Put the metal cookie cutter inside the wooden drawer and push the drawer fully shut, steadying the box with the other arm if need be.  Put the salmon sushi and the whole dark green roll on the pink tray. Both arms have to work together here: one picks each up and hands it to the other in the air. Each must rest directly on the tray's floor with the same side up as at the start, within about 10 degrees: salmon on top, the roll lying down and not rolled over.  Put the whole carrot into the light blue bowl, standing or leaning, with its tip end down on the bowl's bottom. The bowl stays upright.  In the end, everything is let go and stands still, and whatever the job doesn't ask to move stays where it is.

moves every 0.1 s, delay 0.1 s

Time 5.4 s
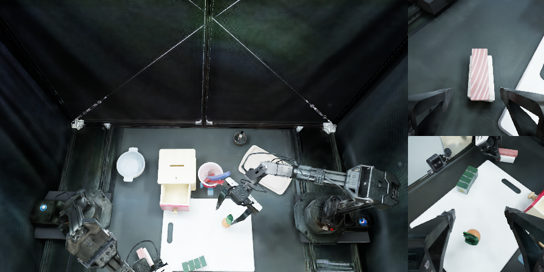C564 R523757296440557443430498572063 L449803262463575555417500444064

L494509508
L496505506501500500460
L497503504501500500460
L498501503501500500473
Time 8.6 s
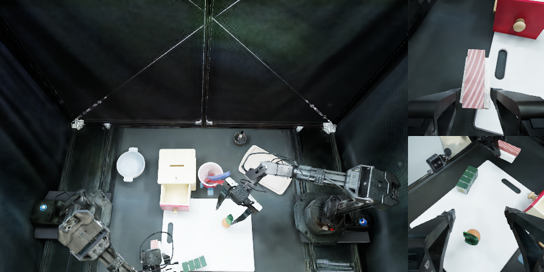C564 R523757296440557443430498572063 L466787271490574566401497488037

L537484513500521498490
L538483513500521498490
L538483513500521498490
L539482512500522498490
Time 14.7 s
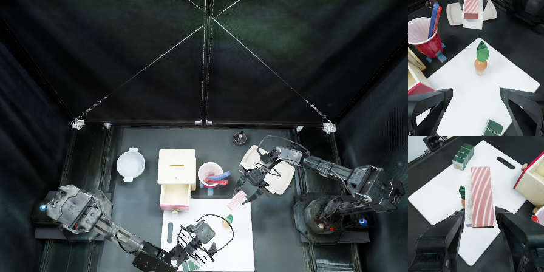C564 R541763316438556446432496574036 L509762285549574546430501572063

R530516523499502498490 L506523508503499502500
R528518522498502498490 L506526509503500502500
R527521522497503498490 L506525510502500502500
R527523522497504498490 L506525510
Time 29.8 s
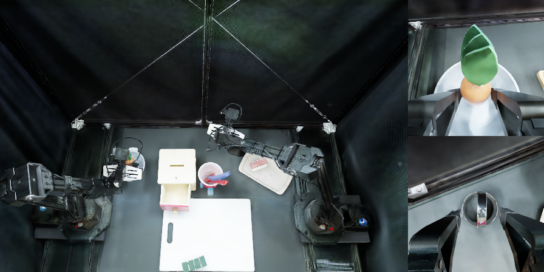C564 R533793398523583551593496464038 L426795362507571570400499510039

R503499504500501500460 L498500500500499500513
R504498504500501500469 L499499500500499500510
R504498504500501500488
R504498504500501500489
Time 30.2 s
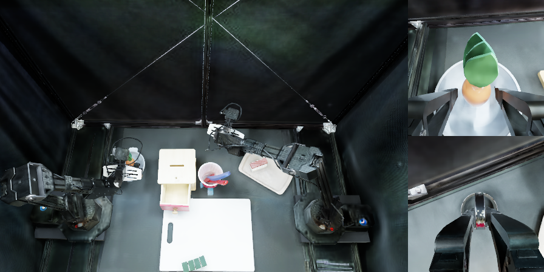C564 R533793398524583551593496464012 L426795362506571570400499509050

R503498503500501500489
R501498502
R500490501 L500495496
R500482500 L499491491
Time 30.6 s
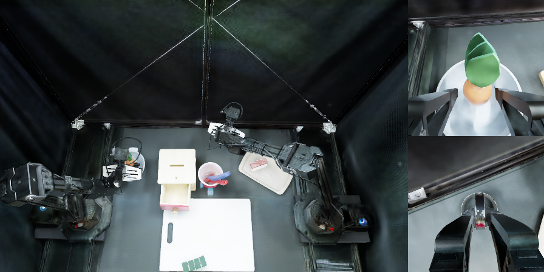C564 R534793399525583551593495463012 L425794362505571570400499508050

R500475500 L500482484
R499468501 L500475479
R499474501 L501472480500501499514
R499482501 L502473483500500499514
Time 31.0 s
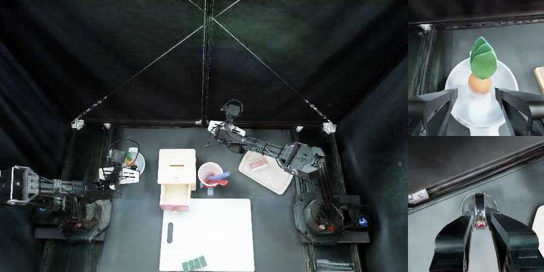C564 R534787399526583550593494463012 L424786356505571571400498509059

R499489501 L503477487500499498508
R499490501 L505480490
R500490501 L505486494
R499491500 L506488495
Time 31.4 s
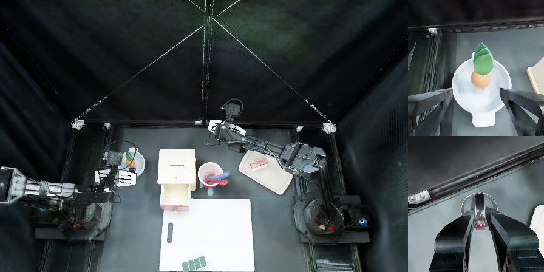C564 R534786399525583550593495463012 L423781352504570571400499508063

R500492501 L505489496
R500496500 L506488495
L506489495
L506489495
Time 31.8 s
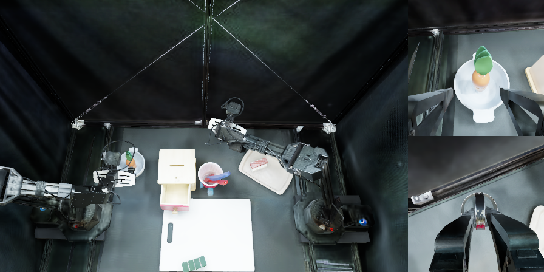C564 R534784399524583551593496463012 L423778351504571571400499507063

L506489496
L507491497
L507493498
L506496499
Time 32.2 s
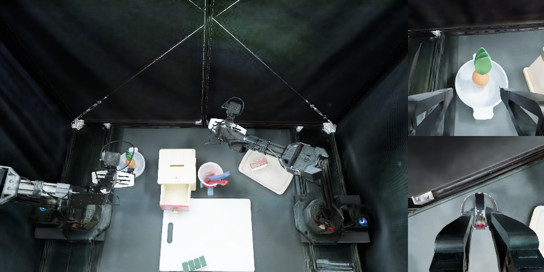C564 R534784399524583551593496463012 L423776350504571571400499507063

L506496499
L507496499
L507496499
L505498499
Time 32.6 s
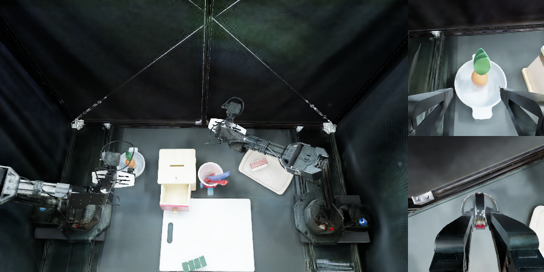C564 R534784399524583551593496463012 L424775350505570571400500508063

L503499500
hold
hold
hold
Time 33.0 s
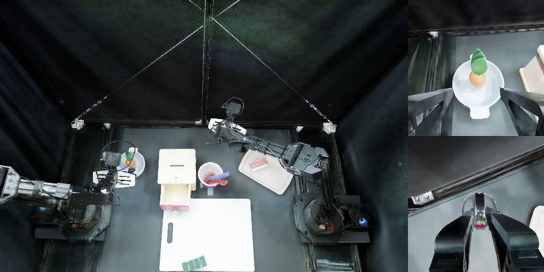C564 R534784399524583551593496463012 L425775350506570571400500509063

hold
R494492494500497500490
R488484488500495500490
R480474478500492500490
R471468471500490501490
R466466467501489501490
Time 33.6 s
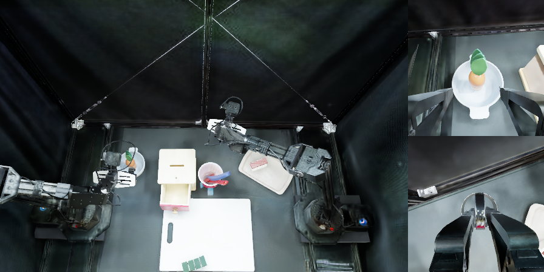C564 R529776393520583553596495471012 L425775350506570571400500509063

R466468466501489501490
R468473466500490501490
R470476468500490501490
R478483477500493501490
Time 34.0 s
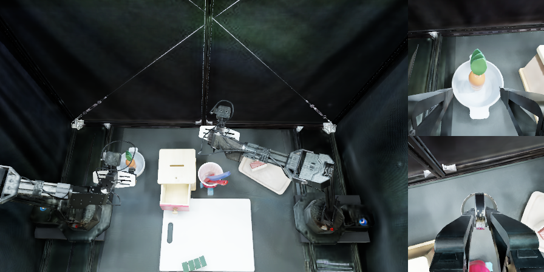C564 R519767382514582555598495482012 L425775350506570571400500509063

R478484477500493501490
R475484474500493501490
R479487478500494501490
R477489475500493501490
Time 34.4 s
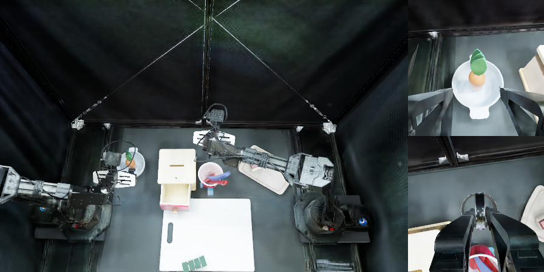C564 R514762376510583556599496488012 L425775350506570571400500509063

R475490472500493500490
R480492477500494500490
R477497474500493500490
R475499472500493499490
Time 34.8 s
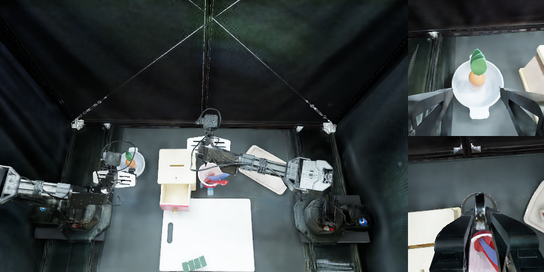C564 R508758369505582557600497495012 L425775350506570571400500509063

R471500467499492499490
R469502462499491498490
R469503462499491499490
R470505463500491499490
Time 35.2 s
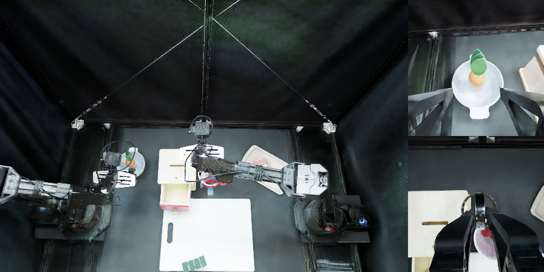C564 R499755358500582557600497504012 L425775350506570571400500509063

R470507463500491499490
R471509462500491498490
R471510462500491498490
R471513463500491499490
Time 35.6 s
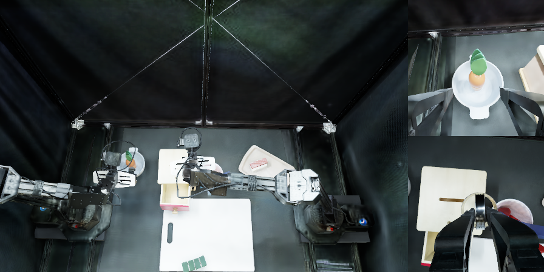C564 R491755346495582556599497513012 L425775350506570571400500509063

R472515463500491499490
R474516465500492499490
R481513473500494499490
R484514477500495499490
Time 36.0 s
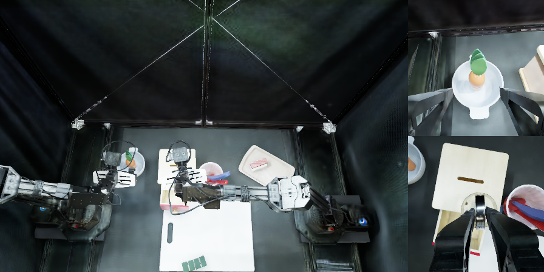C564 R483758336490582556598497521012 L425775350506570571400500509063

R486513480500495499490
R487514481500495499490
R487512481500495499490
R489511485500496499490
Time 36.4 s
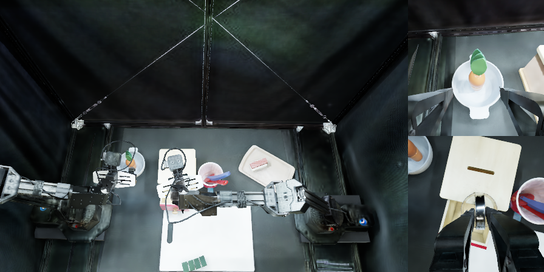C564 R480760331488582555597497525012 L425775350506570571400500509063

R491510487
R492511487
R492511487500497499490
R492511486500497499490
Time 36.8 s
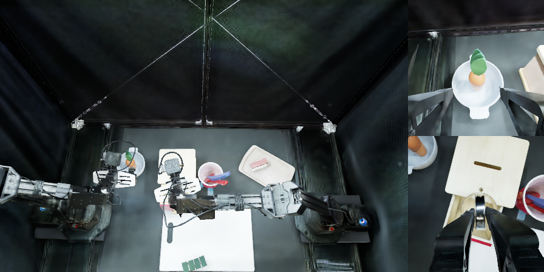C564 R478761329487583555596497527012 L425775350506570571400500509063

R492510486500497499490
R493510488500497499490
R495508490
R496507491
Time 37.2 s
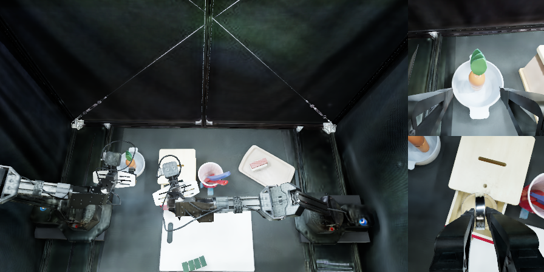C564 R477762327487583555596496528012 L425775350506570571400500509063

R496507493
R496507493
R496508493
R497505494
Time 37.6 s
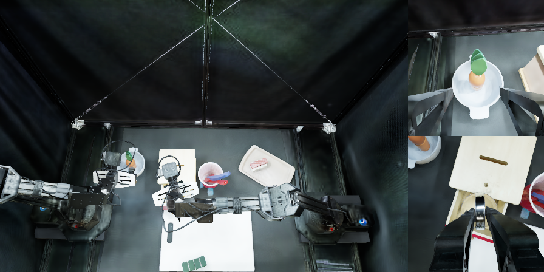C564 R476763326487583555596496529012 L425775350506570571400500509063

R498503496
R499502498
R499500500
R500500501
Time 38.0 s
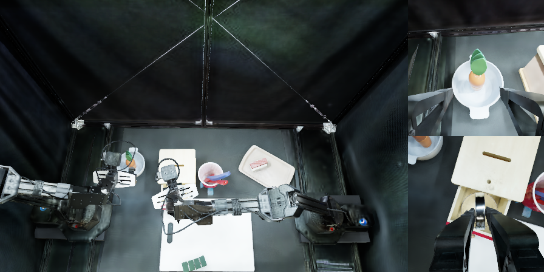C564 R476764325486583555595496530012 L425775350506570571400500509063

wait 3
R501504502
R502508503
R502516504
R503521505
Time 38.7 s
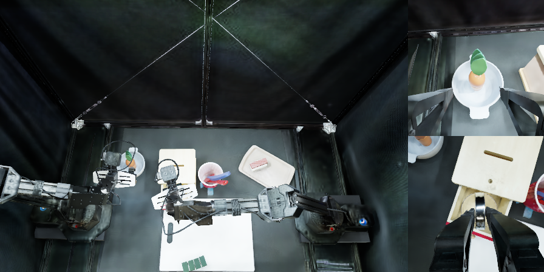C564 R476767325486583554595495531012 L425775350506570571400500509063

R503525505
R503527505
R502527505
R502529505
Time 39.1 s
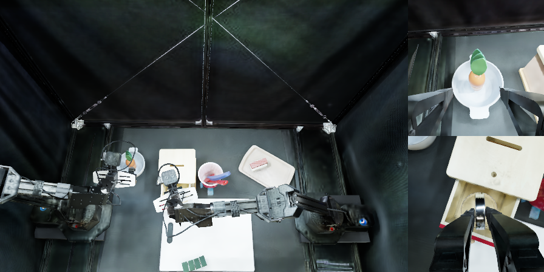C564 R476778325486583554595496532012 L425775350506570571400500509063

R502529505
R503531505
R503528506
R504523505
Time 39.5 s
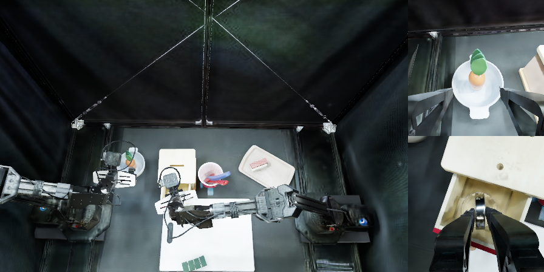C564 R476786325485583554595497532012 L425775350506570571400500509063

R503516506
R504511506
R504508506
R504506505
